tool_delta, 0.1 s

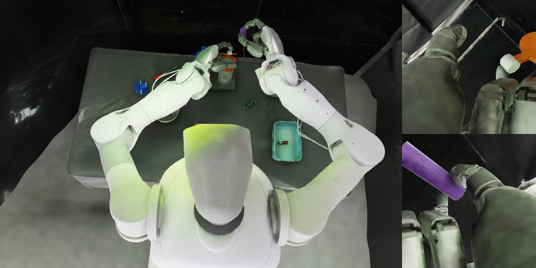R 151 896 636, -74 40 54, -56 8 -83, 16, tips -44 -82 196, -43 -106 196, -25 -78 96, -5 -81 91, 14 -87 81. L 132 1032 618, 84 51 19, -30 13 95, 58, tips -53 62 199, -53 131 199, -26 76 99, -5 79 94, 13 84 83. Camera 1285, 1 96 29, 100 -1 0

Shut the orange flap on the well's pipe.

R500500500500500500484t500500500i500500500 L531471503502488494502t500501500i500500500
